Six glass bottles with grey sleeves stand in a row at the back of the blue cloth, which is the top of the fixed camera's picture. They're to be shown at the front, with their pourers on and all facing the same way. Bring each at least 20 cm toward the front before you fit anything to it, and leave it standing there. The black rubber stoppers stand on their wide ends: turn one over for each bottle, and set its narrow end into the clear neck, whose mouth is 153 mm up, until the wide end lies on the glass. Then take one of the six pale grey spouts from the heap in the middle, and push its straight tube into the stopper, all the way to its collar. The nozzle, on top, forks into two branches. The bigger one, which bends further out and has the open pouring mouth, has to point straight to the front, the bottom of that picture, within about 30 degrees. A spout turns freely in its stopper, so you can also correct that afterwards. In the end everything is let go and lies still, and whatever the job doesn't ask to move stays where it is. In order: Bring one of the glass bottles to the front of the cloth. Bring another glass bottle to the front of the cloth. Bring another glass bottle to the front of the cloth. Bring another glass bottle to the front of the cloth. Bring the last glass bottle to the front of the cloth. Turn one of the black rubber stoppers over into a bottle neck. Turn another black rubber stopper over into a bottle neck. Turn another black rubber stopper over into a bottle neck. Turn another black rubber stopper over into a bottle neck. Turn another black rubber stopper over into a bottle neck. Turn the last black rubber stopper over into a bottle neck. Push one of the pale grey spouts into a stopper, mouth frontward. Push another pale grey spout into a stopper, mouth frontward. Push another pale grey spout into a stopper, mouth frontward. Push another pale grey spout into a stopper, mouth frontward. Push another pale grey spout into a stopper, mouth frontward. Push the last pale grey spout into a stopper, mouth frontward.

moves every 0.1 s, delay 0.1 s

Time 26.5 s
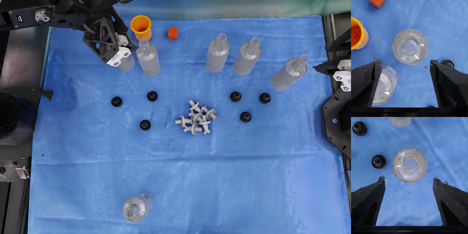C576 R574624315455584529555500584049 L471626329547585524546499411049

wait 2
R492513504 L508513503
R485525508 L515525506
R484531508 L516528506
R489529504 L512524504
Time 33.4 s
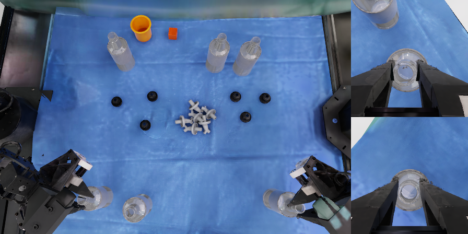C576 R555634234457584466437499578020 L450636238542585468441499420021

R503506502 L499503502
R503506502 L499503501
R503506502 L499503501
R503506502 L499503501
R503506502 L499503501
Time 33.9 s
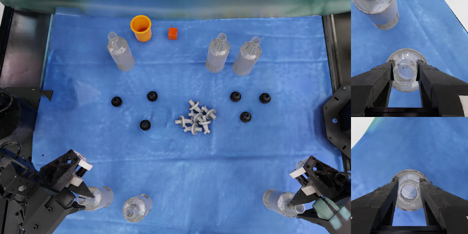C576 R555634234457584466437499578020 L450636238543585468440500420021

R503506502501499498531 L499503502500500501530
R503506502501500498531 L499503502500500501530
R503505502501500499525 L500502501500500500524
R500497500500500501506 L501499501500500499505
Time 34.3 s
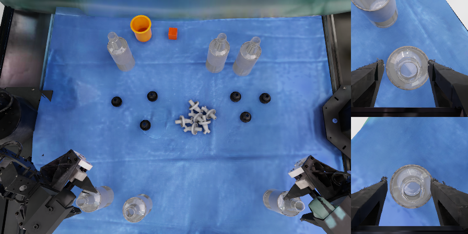C576 R556637235460586468436499577049 L450637238542585468440499420049

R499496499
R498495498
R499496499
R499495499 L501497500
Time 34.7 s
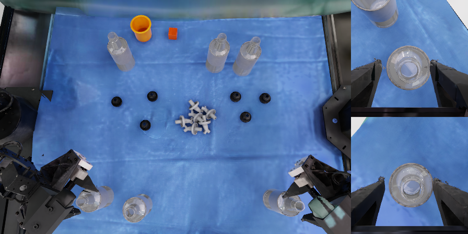C576 R556637236459586468436499577049 L450637238542585468440500420049

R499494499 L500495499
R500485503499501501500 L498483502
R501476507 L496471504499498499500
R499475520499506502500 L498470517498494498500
